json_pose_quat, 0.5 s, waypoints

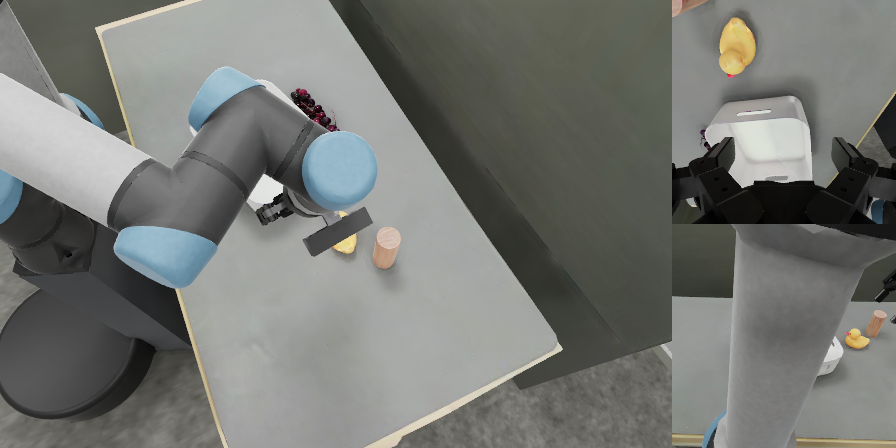R 509 -57 228, -21 41 -89, -88 -47 -1, 85. Camera 545 -424 858, 3 45 -89, 100 -6 0
{"arm": {"position": [0.509, -0.057, 0.228], "rotation": [0.127, -0.835, 0.497, 0.200], "gripper": 0.085}}

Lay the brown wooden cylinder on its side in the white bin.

{"arm": {"position": [0.672, -0.100, 0.118], "rotation": [0.302, -0.676, 0.575, 0.348]}}
